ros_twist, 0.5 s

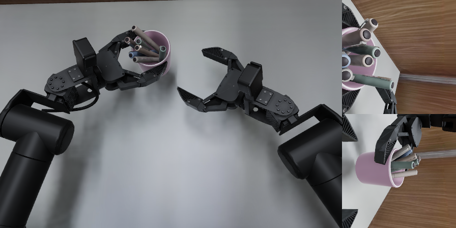R 529 8 127, 51 81 -28, 85 -53 -1, 108. L 566 77 148, 52 -81 -27, -84 -54 1, 90. Camera 305 6 719, 17 7 -98, 1 -100 -6

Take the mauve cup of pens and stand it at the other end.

right_twist: {linear: {x: 0.006, y: 0.010, z: -0.001}, angular: {x: 0.02, y: -0.01, z: 0.08}}
right_gripper: {position: 0.108}
left_twist: {linear: {x: -0.002, y: -0.038, z: 0.000}, angular: {x: 0.01, y: 0.01, z: -0.11}}
left_gripper: {position: 0.074}
